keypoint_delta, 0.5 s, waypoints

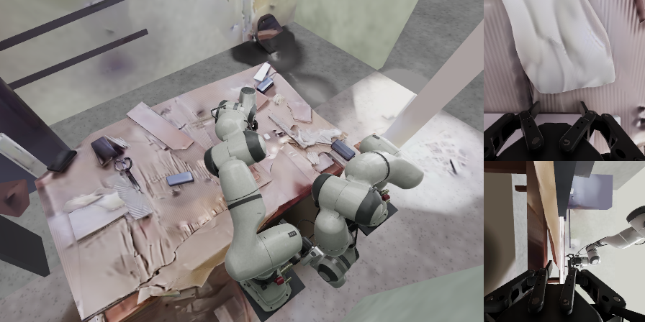R 189 1157 415, -68 -7 73, 5 -100 -5, 38. L 13 1125 931, -4 100 3, 91 2 41, 88. Camera 1154, 0 83 56, 100 0 0

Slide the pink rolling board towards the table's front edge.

R499500501500505499500496499 L521500459500501483496499521
